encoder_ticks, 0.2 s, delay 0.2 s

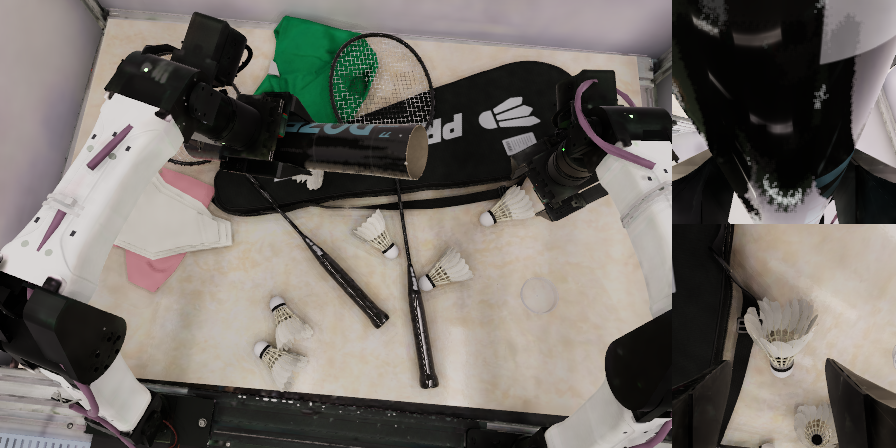R joints 5 119 103 -65 15 62, 422 -284 90, 15 -24 -96, -85 -53 0, 68. L joints -14 115 109 -66 25 -100, 415 95 187, 15 -48 -86, 97 -8 22, 62. Camera 154 23 771, 25 2 -97, 10 -99 0
2106,3396,3222,1304,2218,2755,68,1884,3354,3290,1294,2333,911,62

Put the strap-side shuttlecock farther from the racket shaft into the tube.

2109,3412,3121,1414,2217,2758,68,1884,3354,3291,1294,2333,911,21
